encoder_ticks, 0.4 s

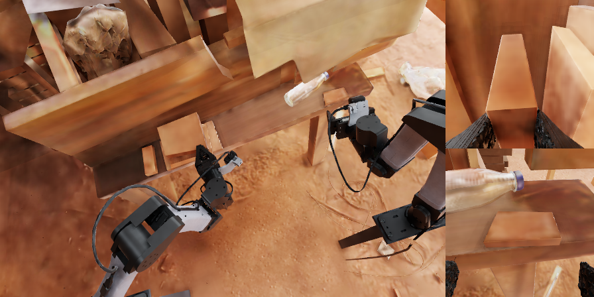R joints 18 109 16 71 23 6, 367 -397 31, 93 -13 -34, -11 -99 6, 91. L joints -61 143 71 72 -68 88, 380 78 53, 99 12 -2, -2 -3 -100, 29. Camera -11 10 839, 43 0 -90, -28 -95 -13
2249,3285,2225,2859,2312,2117,91,1353,3678,2851,2865,1274,3048,29

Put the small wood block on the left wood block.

2213,3340,2250,2907,2265,2094,92,1347,3679,2861,2848,1272,3051,0
